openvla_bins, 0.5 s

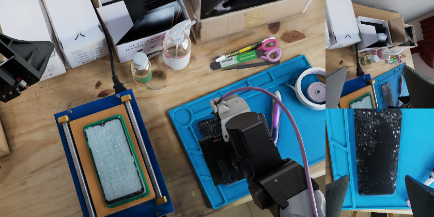R 145 97 917, -20 -23 95, 92 -39 10, 87. L -217 -87 714, 27 -76 60, 73 -25 -64, 87. Camera 952, 0 -30 -96

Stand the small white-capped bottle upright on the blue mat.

99 89 118 128 130 143 194 128 128 128 128 128 128 254
